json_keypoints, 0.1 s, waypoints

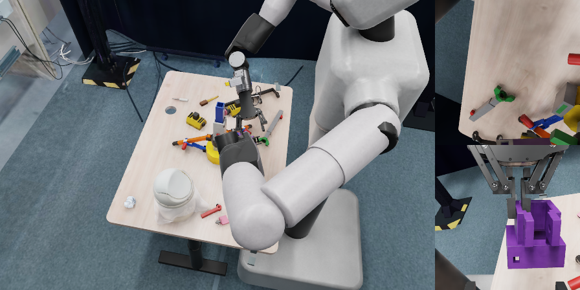R 241 -63 199, -34 85 -40, 91 18 -38, 68. L 241 13 229, -13 -68 -72, 90 23 -37, 6. Camera 214 696 1121, 11 -59 -80, -98 -19 0
{"right": {"points": [281.2, -165.3, 247.1, 200.6, -71.0, 216.0, 280.7, -55.0, 182.3]}, "left": {"points": [255.7, 94.6, 315.6, 252.0, 15.8, 224.3, 229.0, 9.9, 233.8]}}

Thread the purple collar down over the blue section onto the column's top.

{"right": {"points": [281.2, -165.3, 246.5, 199.8, -71.3, 215.5, 281.0, -55.1, 181.2]}, "left": {"points": [248.5, 92.4, 320.6, 242.0, 12.1, 231.1, 224.0, 7.7, 238.6]}}
